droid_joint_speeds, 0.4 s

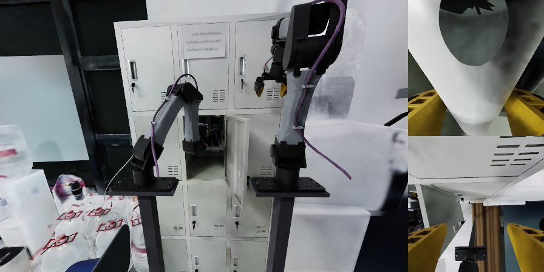R joints -13 77 97 -83 -5 -10, 276 -275 311, 47 -1 -88, -1 -100 0, 93. L joints -33 131 39 87 -38 -2, 431 71 60, 99 8 -7, 8 -100 -2, 78. Camera -395 7 274, 97 5 -23, 5 -100 -3

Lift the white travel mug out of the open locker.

[0.00, 0.00, 0.00, 0.00, 0.00, 0.00, 0.00, -0.32, -0.11, -0.21, -0.03, -0.50, -0.13, 0.29]
